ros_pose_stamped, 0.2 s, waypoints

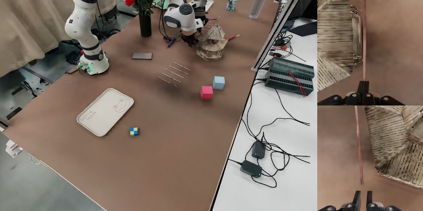R 516 -95 105, 2 45 -89, 100 -8 -2, 13. L 511 94 114, 21 -9 -97, -98 -1 -21, 3. Camera 857 -1141 858, -30 50 -81, 87 49 -2
right_pose: {position: {x: 0.5162, y: -0.0950, z: 0.1047}, orientation: {x: -0.718, y: -0.657, z: -0.164, w: 0.164}}
right_gripper: {position: 0.0131}
left_pose: {position: {x: 0.5112, y: 0.0940, z: 0.1137}, orientation: {x: -0.703, y: 0.702, z: -0.107, w: 0.042}}
left_gripper: {position: 0.0032}

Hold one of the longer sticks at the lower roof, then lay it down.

right_pose: {position: {x: 0.5003, y: -0.1221, z: 0.1129}, orientation: {x: -0.819, y: -0.537, z: -0.151, w: 0.137}}
right_gripper: {position: 0.0135}
left_pose: {position: {x: 0.4877, y: 0.0965, z: 0.1074}, orientation: {x: -0.706, y: 0.700, z: -0.103, w: 0.035}}
left_gripper: {position: 0.0000}
